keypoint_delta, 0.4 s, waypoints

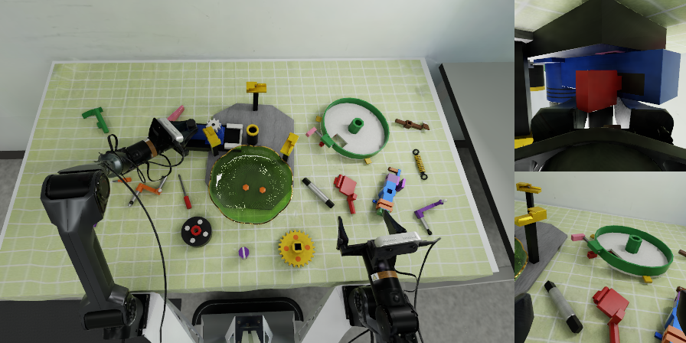R 277 706 195, -8 24 97, 98 -14 12, 102. L -175 794 498, 72 26 65, -67 -1 74, 26. Camera 868, 3 91 41, 100 -3 0

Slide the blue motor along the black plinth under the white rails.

L510500499518501481483501520
